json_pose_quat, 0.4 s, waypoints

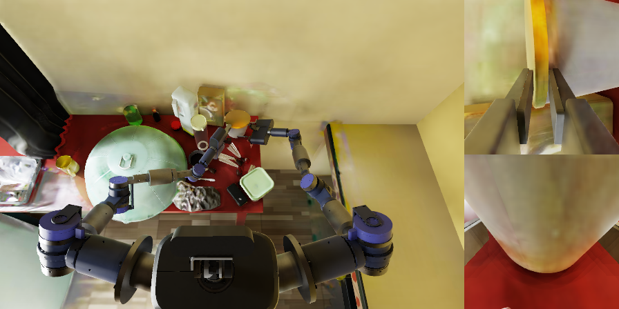R 727 -107 32, 32 84 -44, 94 -35 1, 86. L 679 -30 138, 88 -45 -18, -17 8 -98, 12. Camera -92 -32 1332, 46 -1 -89, 0 -100 1
{"right": {"position": [0.727, -0.107, 0.032], "rotation": [0.297, -0.698, -0.485, -0.436], "gripper": 0.086}, "left": {"position": [0.679, -0.030, 0.138], "rotation": [0.332, -0.404, 0.654, -0.547], "gripper": 0.012}}

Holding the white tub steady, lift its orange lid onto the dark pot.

{"right": {"position": [0.724, -0.104, 0.031], "rotation": [0.300, -0.695, -0.487, -0.434], "gripper": 0.071}, "left": {"position": [0.662, -0.035, 0.166], "rotation": [0.344, -0.427, 0.642, -0.535], "gripper": 0.000}}
